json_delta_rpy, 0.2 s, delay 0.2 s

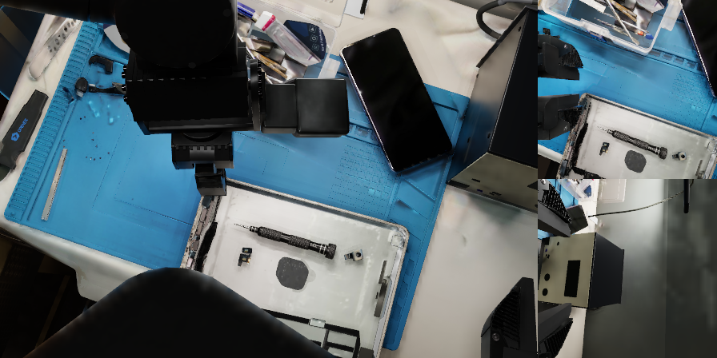R 268 -226 211, 95 14 -27, 15 -99 2, 82. L 298 126 61, -1 0 -100, -94 -34 1, 19. Camera 154 16 838, 17 6 -98, 31 -95 0

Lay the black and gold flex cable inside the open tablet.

{"left": {"position": {"x": 2.8, "y": 11.2, "z": -0.6}, "rotation": {"roll": 0.0, "pitch": 0.3, "yaw": -1.1}, "grip": 0.25}}
